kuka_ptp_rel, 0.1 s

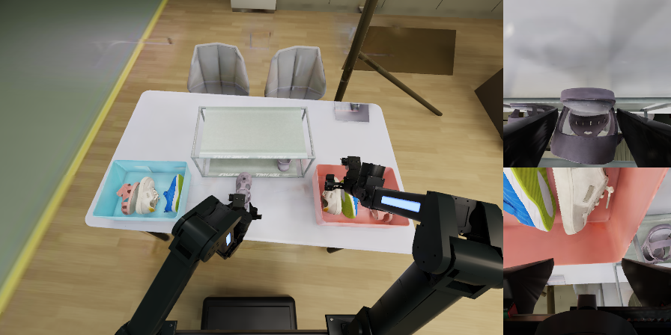R joints -14 117 58 9 -9 -7, 444 -349 148, 57 0 -82, 8 100 5, 82. L joints -36 151 55 61 -25 -17, 396 34 44, 80 -10 -59, 12 99 -1, 62. Camera 151 -1 859, 45 -1 -89, -2 -100 0

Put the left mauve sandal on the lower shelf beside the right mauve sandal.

R: PTP_REL {A1 -1.16, A2 0.85, A3 1.89, A4 -1.90, A5 -0.74, A6 -0.09}
R: GRIP(83.4)
L: PTP_REL {A1 0.20, A2 1.17, A3 6.65, A4 -5.39, A5 -0.35, A6 -0.18}
L: GRIP(21.2)
